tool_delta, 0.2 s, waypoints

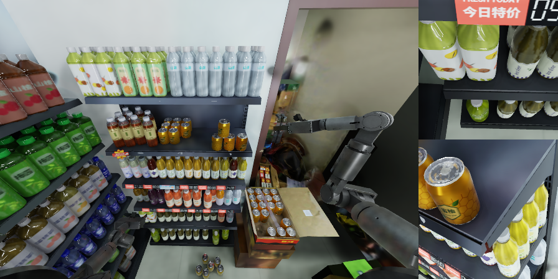R 346 339 607, -53 46 71, 84 18 51, 63. L -538 1084 575, 0 68 73, 100 0 1, 96. Base. Camera 539, 0 56 83, 100 1 0

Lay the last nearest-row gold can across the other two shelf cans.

R471505471502496492499 L500500500 B500500500
